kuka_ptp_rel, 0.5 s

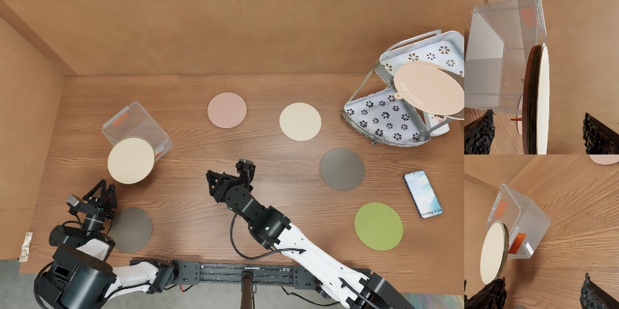R joints 51 85 50 4 7 66, 294 85 195, 63 61 -48, 3 -63 -77, 51. L joints 66 100 24 54 75 -67, 266 455 135, 98 -16 -10, 9 -5 99, 61. Camera 152 -10 945, 27 7 -96, 3 -100 -6

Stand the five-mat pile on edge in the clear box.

R: PTP_REL {A1 0.15, A2 0.95, A3 0.06, A4 0.13, A5 0.09, A6 0.12}
R: GRIP(50.6)
L: PTP_REL {A1 0.09, A2 0.17, A3 -0.25, A4 0.85, A5 -0.08, A6 -0.06}
L: GRIP(61.7)
